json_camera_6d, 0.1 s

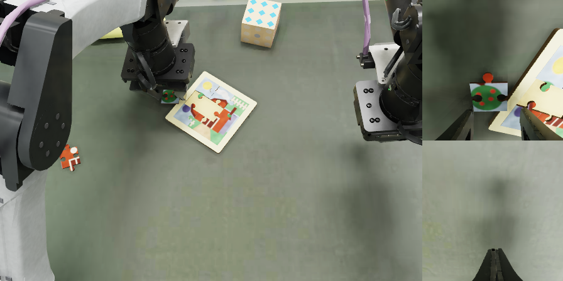R 224 -9 636, 3 38 92, 100 -7 -1, 0. L -66 -77 790, 15 46 87, 98 4 -19, 37. Camera 718, -3 -40 -92
{"right": {"position": [0.224, -0.009, 0.636], "rotation": [-0.062, -0.921, 0.386, 0.998, -0.069, -0.005], "gripper": 0.000}, "left": {"position": [-0.066, -0.077, 0.790], "rotation": [0.128, -0.886, 0.445, 0.980, 0.045, -0.193], "gripper": 0.037}}

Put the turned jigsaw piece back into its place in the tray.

{"right": {"position": [0.224, -0.009, 0.636], "rotation": [-0.062, -0.921, 0.385, 0.998, -0.069, -0.005], "gripper": 0.000}, "left": {"position": [-0.068, -0.077, 0.796], "rotation": [0.125, -0.885, 0.449, 0.982, 0.045, -0.184], "gripper": 0.038}}
